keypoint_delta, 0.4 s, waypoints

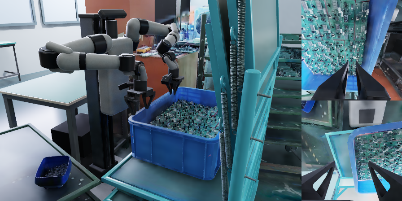R -45 403 991, -1 100 -1, 59 2 81, 89. L 119 418 1268, 0 100 0, -88 -1 48, 19. Camera 666, 0 34 94, 100 0 0

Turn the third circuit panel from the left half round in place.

L426589404496500500505500499
